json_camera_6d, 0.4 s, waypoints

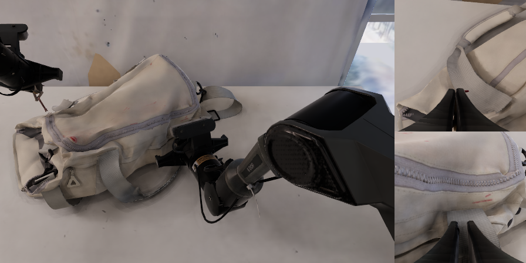R -36 8 644, -39 -46 80, 92 -27 29, 8. L -362 -101 610, -6 20 98, 100 -2 6, 2. Camera 471, -1 -76 -65
{"right": {"position": [-0.036, 0.008, 0.644], "rotation": [-0.086, -0.846, -0.525, 0.919, -0.272, 0.287], "gripper": 0.008}, "left": {"position": [-0.362, -0.101, 0.610], "rotation": [-0.035, -0.980, 0.194, 0.998, -0.023, 0.064], "gripper": 0.002}}

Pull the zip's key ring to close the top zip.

{"right": {"position": [-0.034, 0.014, 0.647], "rotation": [-0.094, -0.858, -0.506, 0.919, -0.270, 0.287], "gripper": 0.008}, "left": {"position": [-0.363, -0.101, 0.610], "rotation": [-0.035, -0.980, 0.195, 0.998, -0.023, 0.066], "gripper": 0.044}}
